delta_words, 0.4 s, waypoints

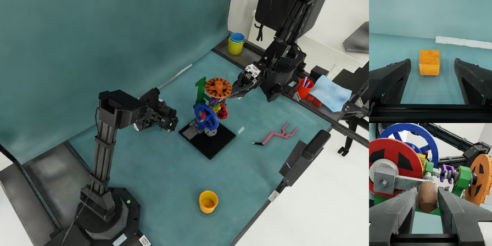R 162 624 599, -71 0 -70, 18 -97 -19, 20. L -188 779 651, -69 38 62, 67 0 74, 47. Camera 824, 0 80 60, 100 0 0

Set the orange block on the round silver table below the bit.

R right 31 down 27 near 31 ccw 1 close 13 L right 0 tipaway 0 open 1
